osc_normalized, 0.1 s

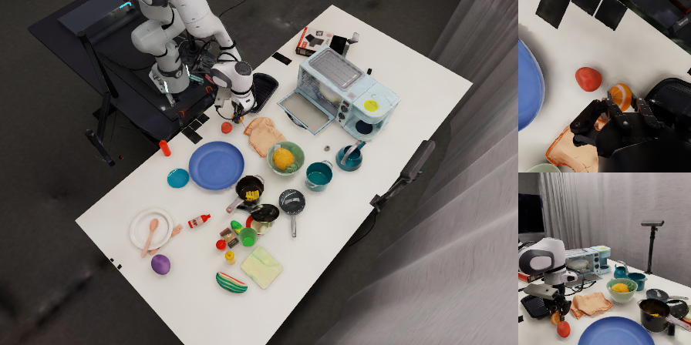R 400 48 22, -11 -7 -99, -53 85 0, 42. Camera 1142 -617 1380, -30 34 -89, 74 67 0

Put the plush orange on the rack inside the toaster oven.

[0.027, 0.037, 0.089, 0.019, 0.020, -0.030, 0.94]
